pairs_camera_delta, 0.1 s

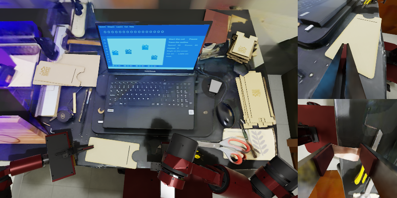R 65 248 642, 6 27 96, 4 -96 26, 46. L -238 197 688, 81 -11 58, 31 91 -27, 0. Camera 717, -6 -27 -96

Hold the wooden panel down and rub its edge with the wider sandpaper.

R: position x=+52 y=+3 z=+1 rotation rx=-0.5 ry=+4.9 rz=-2.4 grip=-11 | L: position x=-1 y=+2 z=+2 rotation rx=-0.3 ry=-0.5 rz=-0.2
